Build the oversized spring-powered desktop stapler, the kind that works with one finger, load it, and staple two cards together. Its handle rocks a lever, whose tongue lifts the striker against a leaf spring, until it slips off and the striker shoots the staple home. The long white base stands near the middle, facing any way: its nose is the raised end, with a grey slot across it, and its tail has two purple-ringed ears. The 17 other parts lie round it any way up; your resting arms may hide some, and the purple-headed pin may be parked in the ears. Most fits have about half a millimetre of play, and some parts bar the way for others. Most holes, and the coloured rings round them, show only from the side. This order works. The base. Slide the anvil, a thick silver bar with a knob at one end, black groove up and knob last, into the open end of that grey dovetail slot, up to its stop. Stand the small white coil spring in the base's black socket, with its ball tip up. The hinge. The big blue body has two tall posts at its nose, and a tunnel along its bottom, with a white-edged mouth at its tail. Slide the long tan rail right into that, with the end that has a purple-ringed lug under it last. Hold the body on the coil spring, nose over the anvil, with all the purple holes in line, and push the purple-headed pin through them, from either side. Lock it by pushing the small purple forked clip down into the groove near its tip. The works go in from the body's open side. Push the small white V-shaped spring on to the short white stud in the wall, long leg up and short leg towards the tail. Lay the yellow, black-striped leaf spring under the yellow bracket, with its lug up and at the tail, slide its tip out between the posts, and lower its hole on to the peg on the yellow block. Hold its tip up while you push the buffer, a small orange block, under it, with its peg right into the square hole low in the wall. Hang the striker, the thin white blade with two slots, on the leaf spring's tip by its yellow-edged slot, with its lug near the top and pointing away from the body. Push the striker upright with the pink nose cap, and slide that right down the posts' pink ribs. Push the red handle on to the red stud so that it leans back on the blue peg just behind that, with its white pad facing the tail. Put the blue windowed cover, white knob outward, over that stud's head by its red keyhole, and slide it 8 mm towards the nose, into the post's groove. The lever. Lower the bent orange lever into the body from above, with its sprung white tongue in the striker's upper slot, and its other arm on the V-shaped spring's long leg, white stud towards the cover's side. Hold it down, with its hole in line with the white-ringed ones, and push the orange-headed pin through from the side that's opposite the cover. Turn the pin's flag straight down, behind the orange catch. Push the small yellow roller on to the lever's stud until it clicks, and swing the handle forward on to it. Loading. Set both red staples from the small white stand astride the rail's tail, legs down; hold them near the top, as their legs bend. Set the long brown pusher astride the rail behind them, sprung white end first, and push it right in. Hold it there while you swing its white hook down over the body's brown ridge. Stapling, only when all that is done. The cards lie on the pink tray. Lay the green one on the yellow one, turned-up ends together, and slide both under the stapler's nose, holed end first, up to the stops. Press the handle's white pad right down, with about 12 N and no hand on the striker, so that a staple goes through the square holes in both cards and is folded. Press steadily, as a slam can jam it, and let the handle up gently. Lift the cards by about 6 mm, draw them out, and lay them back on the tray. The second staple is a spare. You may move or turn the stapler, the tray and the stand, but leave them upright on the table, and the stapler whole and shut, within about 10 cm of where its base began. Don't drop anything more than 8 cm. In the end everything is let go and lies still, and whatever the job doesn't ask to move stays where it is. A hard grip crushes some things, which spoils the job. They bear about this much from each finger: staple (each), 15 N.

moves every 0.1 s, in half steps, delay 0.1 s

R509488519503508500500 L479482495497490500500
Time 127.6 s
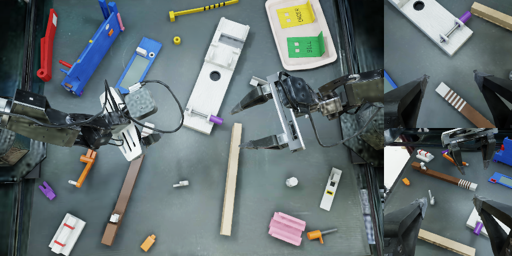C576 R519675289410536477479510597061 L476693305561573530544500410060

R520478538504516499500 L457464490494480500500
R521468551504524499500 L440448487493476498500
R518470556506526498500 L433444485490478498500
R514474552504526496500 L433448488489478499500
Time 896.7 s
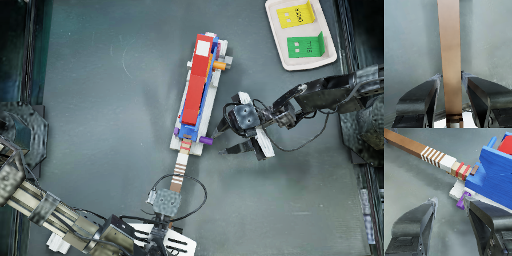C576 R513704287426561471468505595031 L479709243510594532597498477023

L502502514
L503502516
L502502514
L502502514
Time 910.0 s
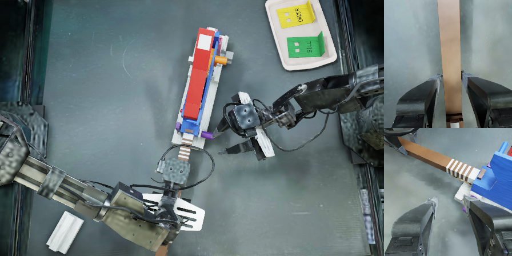C576 R513704287426561471468505595031 L484709258509594532598498478023

L510498547
L510496547
L509500546
L508502539
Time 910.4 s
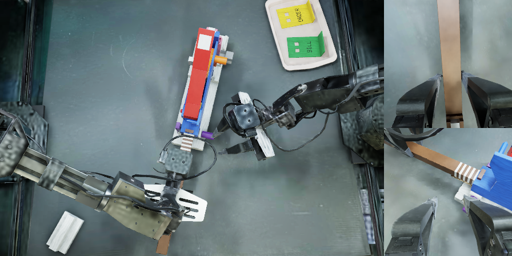C576 R513704287426561471468505595031 L485708264509594532598498478023

L504502526
L501504526
L503504527
L504502529
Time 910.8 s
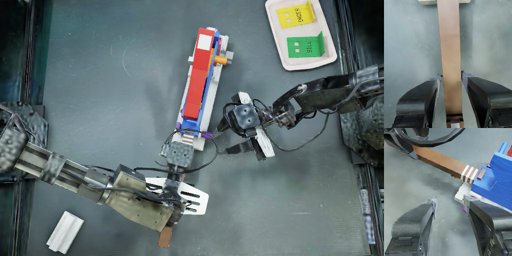C576 R513704287426561471468505595031 L486707266509594532598498478023

L504502531
L504502526
L503502521
L503502516
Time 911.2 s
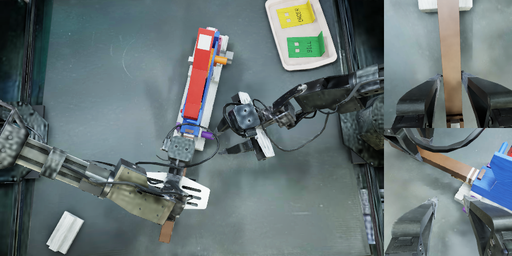C576 R513704287426561471468505595031 L486707268509594532598498478023

L501502513
L501502513
L501504513
L499504511
L502504511
L500502508
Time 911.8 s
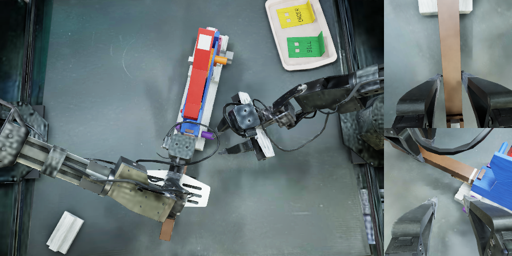C576 R513704287426561471468505595031 L486707270509594532598498478023

L498502504
hold
hold
L499504499
